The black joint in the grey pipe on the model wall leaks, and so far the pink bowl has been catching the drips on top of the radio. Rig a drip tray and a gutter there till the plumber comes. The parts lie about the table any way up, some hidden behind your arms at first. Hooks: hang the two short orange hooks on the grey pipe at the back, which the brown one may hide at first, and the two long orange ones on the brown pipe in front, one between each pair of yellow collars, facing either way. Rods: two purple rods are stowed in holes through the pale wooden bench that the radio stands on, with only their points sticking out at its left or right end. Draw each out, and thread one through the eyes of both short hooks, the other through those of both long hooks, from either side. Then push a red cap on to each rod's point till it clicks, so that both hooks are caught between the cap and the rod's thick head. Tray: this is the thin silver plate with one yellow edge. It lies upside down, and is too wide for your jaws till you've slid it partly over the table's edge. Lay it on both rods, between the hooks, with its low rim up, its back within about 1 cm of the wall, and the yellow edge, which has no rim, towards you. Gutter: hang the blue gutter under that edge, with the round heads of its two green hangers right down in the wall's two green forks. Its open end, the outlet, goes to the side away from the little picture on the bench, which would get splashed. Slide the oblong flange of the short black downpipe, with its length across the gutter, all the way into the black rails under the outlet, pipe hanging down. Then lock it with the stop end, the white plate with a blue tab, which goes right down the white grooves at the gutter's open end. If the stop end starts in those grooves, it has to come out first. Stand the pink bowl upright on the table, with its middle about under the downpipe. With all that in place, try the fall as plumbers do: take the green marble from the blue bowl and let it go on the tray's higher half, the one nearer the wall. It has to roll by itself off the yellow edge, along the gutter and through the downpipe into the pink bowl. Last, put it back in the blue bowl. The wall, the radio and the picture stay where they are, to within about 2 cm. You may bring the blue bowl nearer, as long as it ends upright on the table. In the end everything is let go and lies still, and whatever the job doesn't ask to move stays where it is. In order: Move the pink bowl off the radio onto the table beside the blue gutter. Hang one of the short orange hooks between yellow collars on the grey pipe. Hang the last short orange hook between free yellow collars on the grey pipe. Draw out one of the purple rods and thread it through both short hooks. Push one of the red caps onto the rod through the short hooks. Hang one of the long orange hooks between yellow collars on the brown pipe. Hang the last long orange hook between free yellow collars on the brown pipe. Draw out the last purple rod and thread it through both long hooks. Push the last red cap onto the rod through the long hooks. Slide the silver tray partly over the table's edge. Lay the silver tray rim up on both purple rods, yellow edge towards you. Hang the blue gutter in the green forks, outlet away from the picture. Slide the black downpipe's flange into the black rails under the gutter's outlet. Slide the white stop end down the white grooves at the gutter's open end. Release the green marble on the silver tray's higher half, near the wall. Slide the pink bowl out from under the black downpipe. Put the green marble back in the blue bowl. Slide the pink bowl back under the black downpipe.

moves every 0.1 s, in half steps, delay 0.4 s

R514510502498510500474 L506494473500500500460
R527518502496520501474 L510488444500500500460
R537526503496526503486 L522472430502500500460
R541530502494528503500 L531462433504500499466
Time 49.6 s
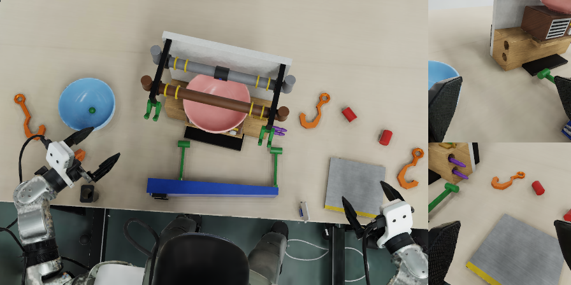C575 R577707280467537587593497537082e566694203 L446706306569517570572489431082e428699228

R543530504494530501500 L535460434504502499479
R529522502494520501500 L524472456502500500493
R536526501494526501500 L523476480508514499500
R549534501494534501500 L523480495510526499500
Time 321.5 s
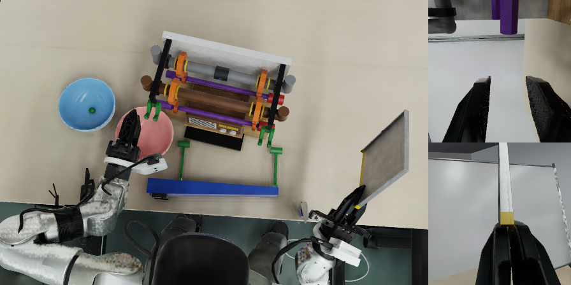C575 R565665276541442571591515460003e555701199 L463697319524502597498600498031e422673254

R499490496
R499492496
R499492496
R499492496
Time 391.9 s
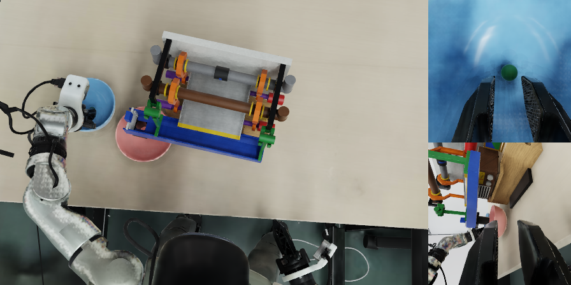C575 R533710265465512593524597497017e541687182 L428731332512588545597500476024e435669273

hold
L500502500500500500483
L500500500500500500483
L500500500500498500492
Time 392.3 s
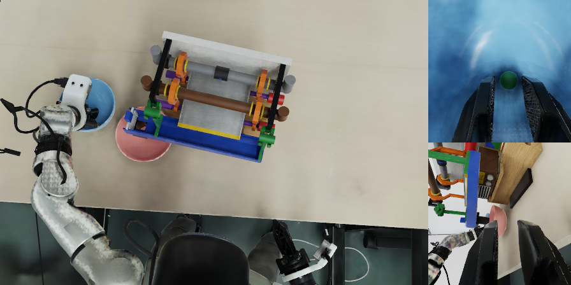C575 R533710265465512593524597497017e541687182 L428733333512588546597499476024e436671274

L502500500500500500493
L502500500500500500493
hold
hold
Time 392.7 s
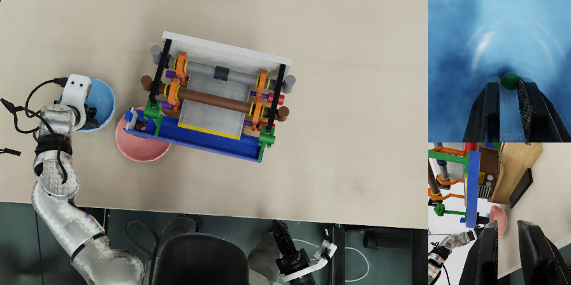C575 R533710265465512593524597497017e541687182 L428733333512588546597499476014e436672275

hold
hold
hold
L499484492
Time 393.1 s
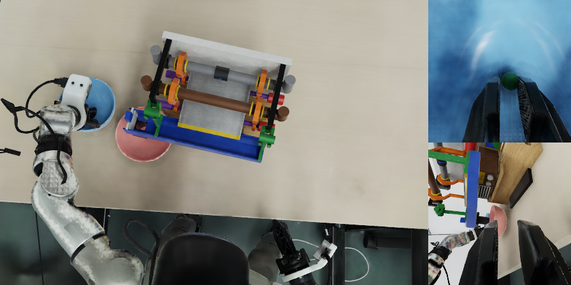C575 R533710265465512593524597497017e541687182 L429733333512588546597499476014e435670274

L495468482
L494454475
L500448470
L512444460502504500490
L521444450506506499490
L542456443510510499490
L561466445514514498490
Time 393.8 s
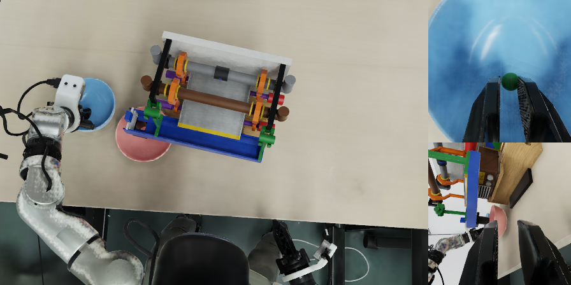C575 R533710265465512593524597497017e541687182 L427725329511588546597499477014e431665268

L566474450516516498490
L568468456520516497490
L569464458522516499490
L570462456524516499490
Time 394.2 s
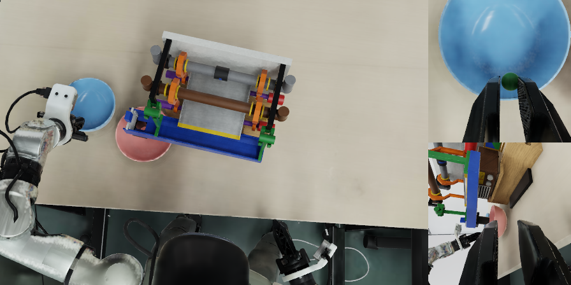C575 R533710265465512593524597497017e541687182 L429717319511586550597501476014e424658256

L554474470516514500490
L557472474518514497490
L561466473520512499490
L572460465524514499490
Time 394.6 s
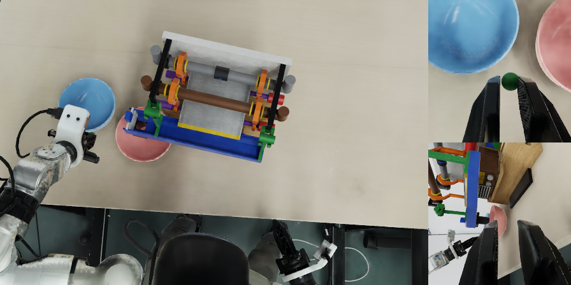C575 R533710265465512593524597497017e541687182 L438712309516580558595503470014e421656244

L557472476516512500490
L560472483516512500490
L565466491520512499490
L577460489524514499490e502490500
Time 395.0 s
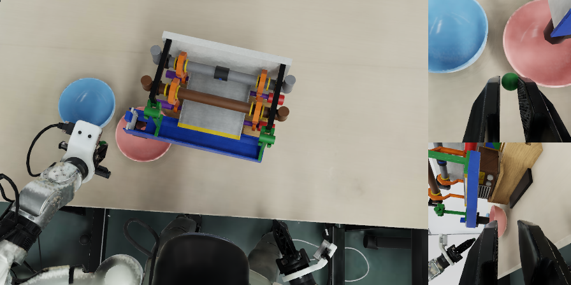C575 R533710265465512593524597497017e541687182 L447706304520573566593506465014e421655237

L557472490518510499490e503490504
L557470500518510499490
L568462512522512499490
L577464513522514499490
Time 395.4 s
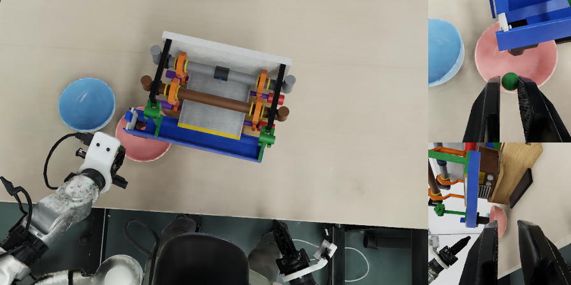C575 R533710265465512593524597497017e541687182 L458701301525565571591509459014e421655234

L575464518522510499490
L572464522522508499490
L562468521518508497490
L554468527518506497490
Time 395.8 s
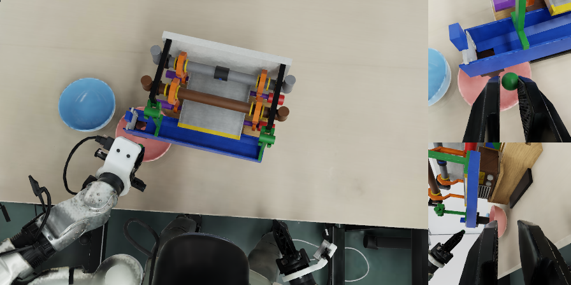C575 R533710265465512593524597497017e541687182 L470696302531557576588514454014e422655240

L549470529516504498490
L548472527516506498490
L536474525514502498490
L529478520512502498490
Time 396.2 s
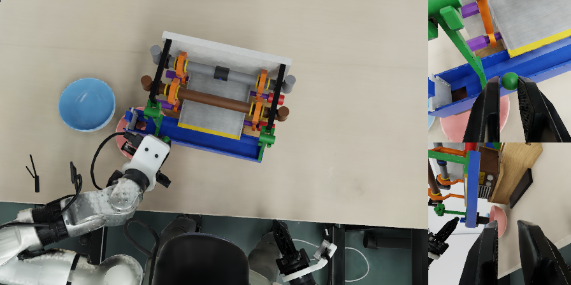C575 R533710265465512593524597497017e541687182 L481691305535549580585519451014e423656253

L525480517510502499490
L520482515510502497490
L518484514508502497490
L518482512510502497490
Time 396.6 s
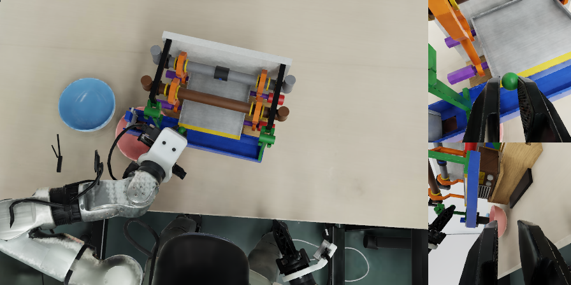C575 R533710265465512593524597497017e541687182 L489688309539544581583522449014e427657262

L518482512510502499490
L520482511510502497490
L518482510510502497490
L511484508508502497490
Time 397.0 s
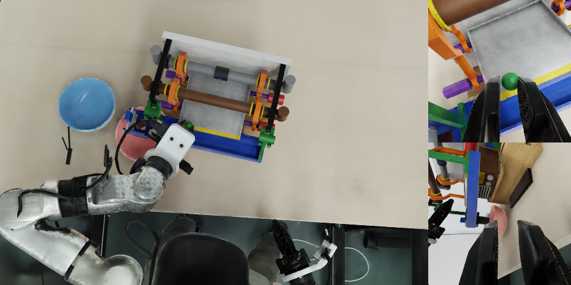C575 R533710265465512593524597497017e541687182 L491687311539542582583522449014e429657265

L507486505506502497490
L507486503506502497490
L506488501506502497490
L506488501
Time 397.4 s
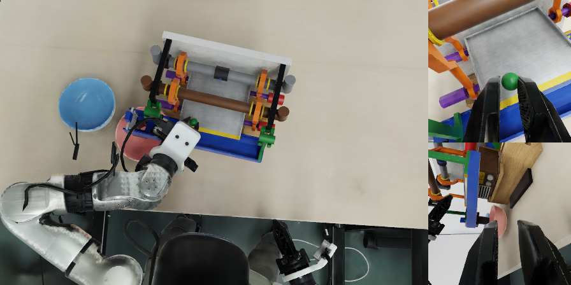C575 R533710265465512593524597497017e541687182 L493687312540540582583523449014e431657267

L506490501
L504496499
hold
hold
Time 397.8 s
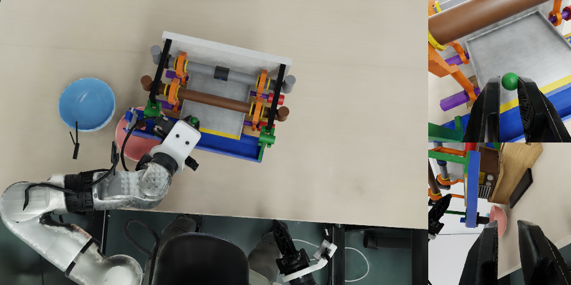C575 R533710265465512593524597497017e541687182 L494685312540539583583524449014e431657267

hold
hold
L503502506497494496490
L506504511497488492490
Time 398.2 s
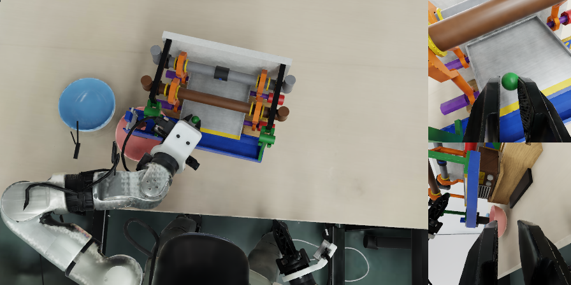C575 R533710265465512593524597497017e541687182 L494685312541537583583524449014e431657268

L506508515494484489490
L503508518494480487490
L503508520494480487490
L503510520494480487490
L503510520494480489490
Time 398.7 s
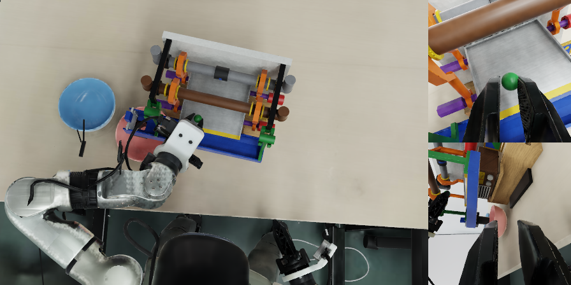C575 R533710265465512593524597497017e541687182 L496685313539537585586520452014e433658270

L503508518494480489490
L503508518494480489490
L503508518494480487490
L503508518494482487490
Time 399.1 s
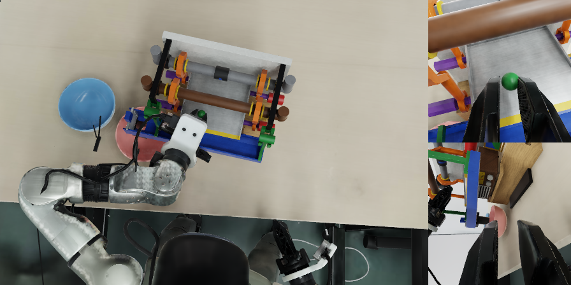C575 R533710265465512593524597497017e541687182 L497687316532536588591512461014e437661274

L503506518494482487490
L503504524497488492490e516524510
L504506528497492496490e511524508
L501500522
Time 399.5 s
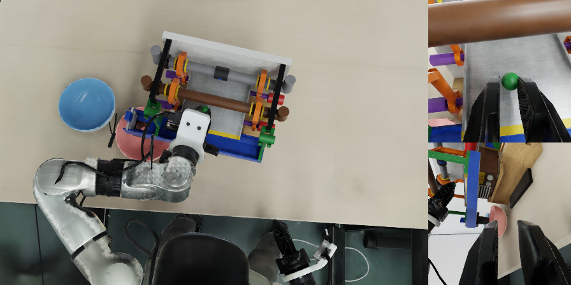C575 R533710265465512593524597497017e541687182 L499688319525537589596504471014e441664278

L505494520
L507498517
L507502517
L504500512
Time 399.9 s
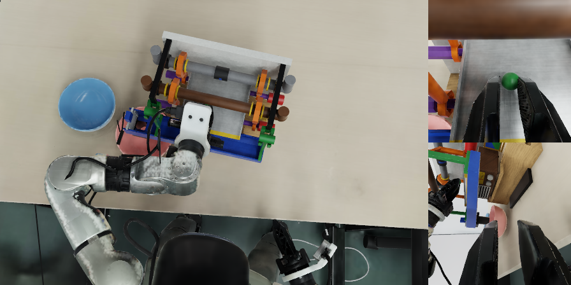C575 R533710265465512593524597497017e541687182 L499690323520539590598500478014e443667279

L504502512
L504504514e502516500
L504504516e502520502
L504498514
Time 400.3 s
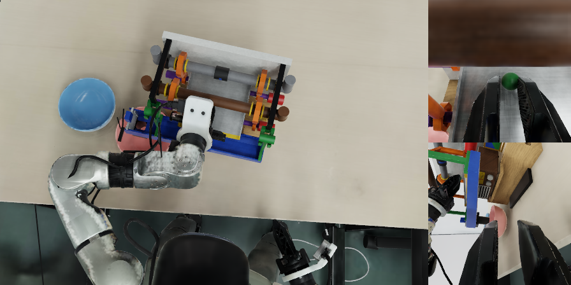C575 R533710265465512593524597497017e541687182 L500690326520538590598500478014e444668280

L503490510
L503492504
L504494499502502500532
L504494499502502500532
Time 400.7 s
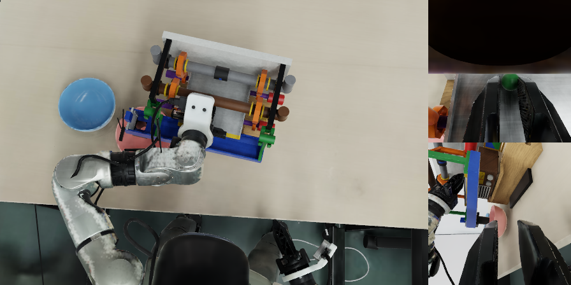C575 R533710265465512593524597497017e541687182 L500692328520539590598500478014e445671280

L502494500502502500523
L502496500502502500505
L502496500
L498496502
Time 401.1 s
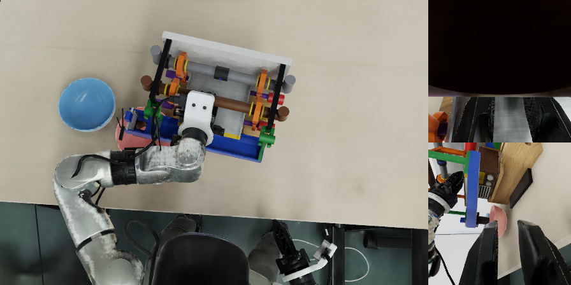C575 R533710265465512593524597497017e541687182 L500692328520538590598500478041e445671280

hold
hold
hold
hold
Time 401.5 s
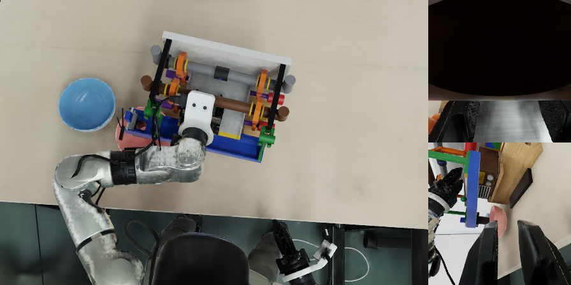C575 R533710265465512593524597497017e541687182 L500692328521538590597500477046e445671280

hold
hold
hold
hold
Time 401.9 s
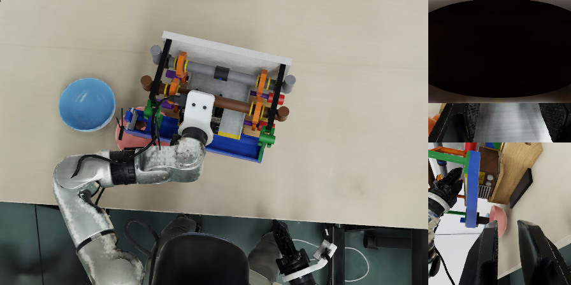C575 R533710265465512593524597497017e541687182 L500691328521537590597501477046e445671280

hold
hold
hold
hold
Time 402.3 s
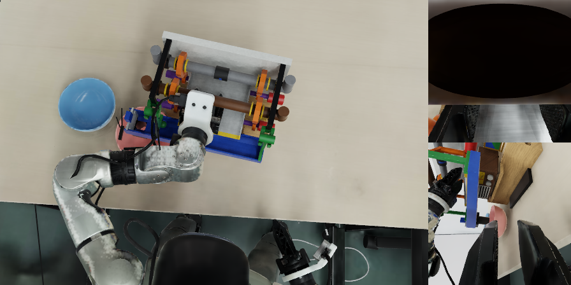C575 R533710265465512593524597497017e541687182 L500691328521537590597501477046e445671280

hold
hold
hold
L496496484
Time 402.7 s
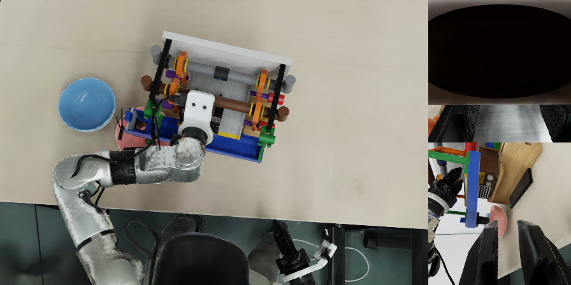C575 R533710265465512593524597497017e541687182 L500691328521537590597501477046e444671280

L494490471
L492486457
L493484452
L490478441
L488476429
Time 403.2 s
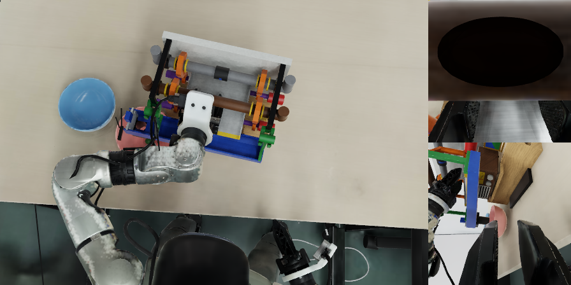C575 R533710265465512593524597497017e541687182 L499690327520537591597501477046e444670280

L489462439506508497500
L491450455512518496500
L488440471518524499500
L490442475521530503500
